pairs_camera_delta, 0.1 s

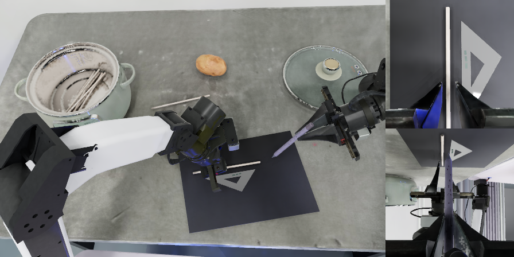R 229 14 646, -86 37 34, 16 85 -51, 9. L 69 89 743, 47 38 80, 16 85 -50, 14. Camera 720, -7 -49 -87

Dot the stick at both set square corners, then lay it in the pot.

R: position x=+0 y=+0 z=+0 rotation rx=+0.0 ry=+0.0 rz=-0.1 grip=-9 | L: position x=-29 y=+6 z=-1 rotation rx=+0.0 ry=-0.1 rz=+0.3 grip=+1
